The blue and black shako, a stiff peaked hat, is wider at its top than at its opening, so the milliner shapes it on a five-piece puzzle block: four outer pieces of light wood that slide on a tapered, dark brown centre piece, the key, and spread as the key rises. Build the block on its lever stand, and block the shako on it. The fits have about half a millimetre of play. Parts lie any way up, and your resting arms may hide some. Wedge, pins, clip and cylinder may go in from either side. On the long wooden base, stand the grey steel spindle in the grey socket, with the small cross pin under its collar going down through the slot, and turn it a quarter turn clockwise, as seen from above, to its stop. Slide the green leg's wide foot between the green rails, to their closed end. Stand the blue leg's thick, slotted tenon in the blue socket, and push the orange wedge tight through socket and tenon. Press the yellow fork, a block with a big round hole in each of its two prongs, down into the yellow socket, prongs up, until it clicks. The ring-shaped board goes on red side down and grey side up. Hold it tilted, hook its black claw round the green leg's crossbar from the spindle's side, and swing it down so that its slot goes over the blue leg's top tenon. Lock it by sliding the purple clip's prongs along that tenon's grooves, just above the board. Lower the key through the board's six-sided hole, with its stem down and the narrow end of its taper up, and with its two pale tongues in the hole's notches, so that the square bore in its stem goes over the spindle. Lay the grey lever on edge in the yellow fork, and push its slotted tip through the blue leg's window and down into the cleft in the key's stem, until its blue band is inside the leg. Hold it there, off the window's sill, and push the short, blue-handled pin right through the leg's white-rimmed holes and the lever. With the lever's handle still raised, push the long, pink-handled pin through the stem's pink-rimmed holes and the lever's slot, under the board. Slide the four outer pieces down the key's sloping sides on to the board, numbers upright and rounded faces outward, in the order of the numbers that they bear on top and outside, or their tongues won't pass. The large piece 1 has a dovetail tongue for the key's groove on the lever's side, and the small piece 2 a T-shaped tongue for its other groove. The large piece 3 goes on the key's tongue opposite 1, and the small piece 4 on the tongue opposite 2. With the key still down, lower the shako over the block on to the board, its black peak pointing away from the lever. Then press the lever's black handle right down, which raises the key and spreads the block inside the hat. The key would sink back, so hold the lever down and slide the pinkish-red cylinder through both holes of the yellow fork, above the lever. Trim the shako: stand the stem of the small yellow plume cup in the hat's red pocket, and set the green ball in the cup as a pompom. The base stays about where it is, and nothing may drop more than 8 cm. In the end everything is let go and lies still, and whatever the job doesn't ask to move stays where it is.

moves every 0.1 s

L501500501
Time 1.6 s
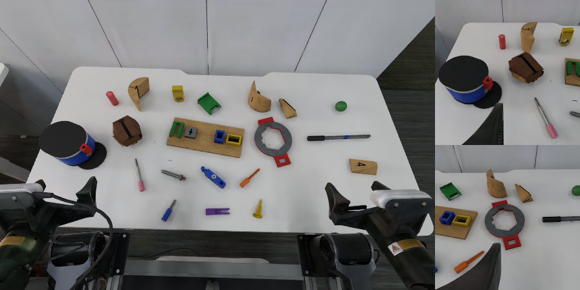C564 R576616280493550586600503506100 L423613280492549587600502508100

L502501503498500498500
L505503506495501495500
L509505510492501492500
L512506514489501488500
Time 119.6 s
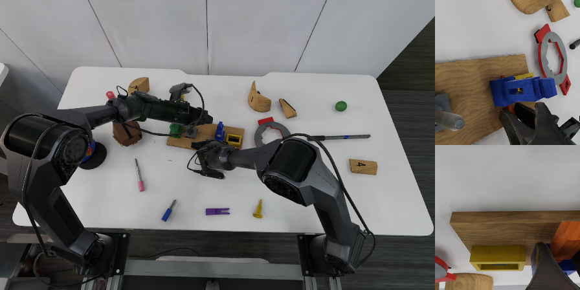C564 R505683337513580558402502518026 L495652344573565523568434468032

R498499497
R498499497
R499500497
R499500498
R499499498
R499499498
R500500498
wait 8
R498490495 L500499506501497502500
R496481489 L500497513502494504500
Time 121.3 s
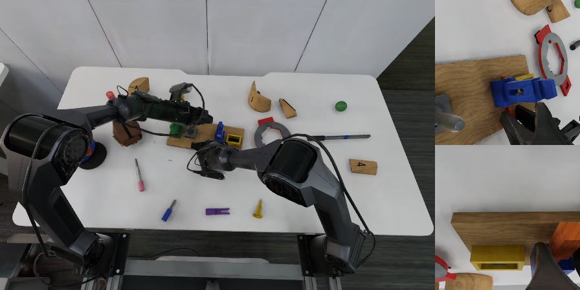C564 R504682336512580558402502518026 L495651345572565524569435469032

R497480487 L502487522505488505500
R499485488 L505477528507485505500
R502493493 L504478523506488503500
R503497497 L501477525508486503500
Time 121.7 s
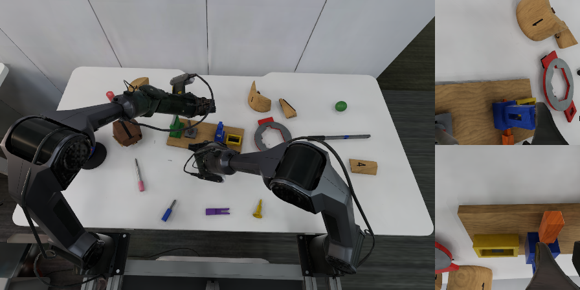C564 R503677332512580558402501518026 L497647353565566537576439477032

R503499499 L498478527510483503500
R502499500 L493482531512481505535
R502499500 L488485533513480506535
R502499501 L480492532514481508521
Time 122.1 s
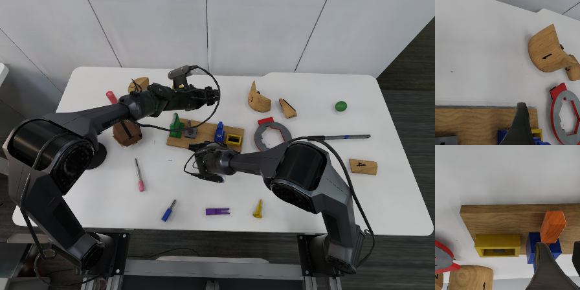C564 R503677332512580558402502518026 L495643361552564556582445486064

R501499500 L476498531514482510500
L471507529514484513500
L468516527513485515500
L466522524513487516500
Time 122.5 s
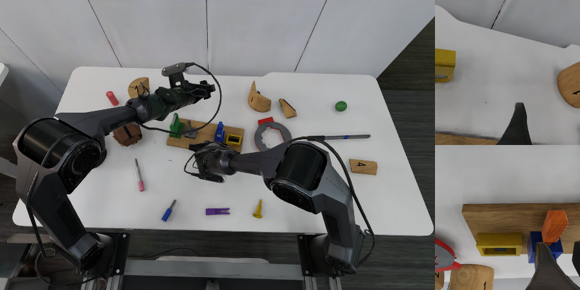C564 R504677332513580558402502518026 L487645371532561573591458495066

L464524521513488517500
L475518513509493513500
L474519511508494514500
L471522511508495516500
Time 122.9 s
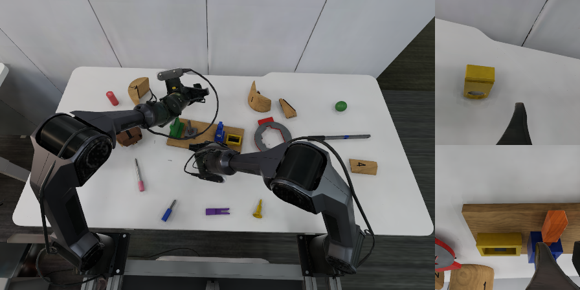C564 R503677332513580558402502518026 L479651376516556581596471501066

L475519509507496515500
L475520507505497515500
L475517507505498514500
L475516506504498514500
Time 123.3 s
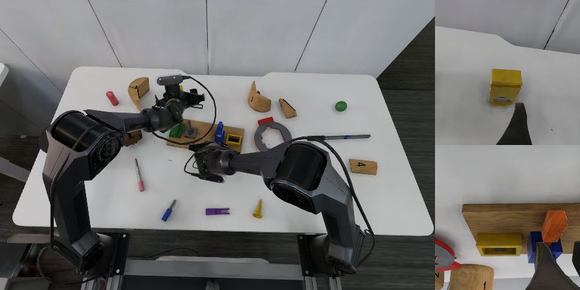C564 R503677332513580558402502518026 L473658378506554584599484503066

L481512504503499510500
L483510504503500509500
L485509504502500508500
L485510503502500508500
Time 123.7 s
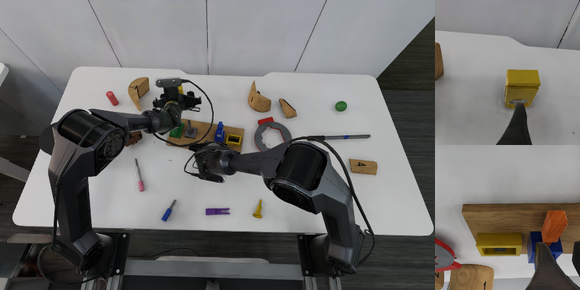C564 R503677332513580558402502518026 L469661379502553585600491503066

L486509503502499508500
L487508502502500507500
L488507503502500507500
L488506504502500506500
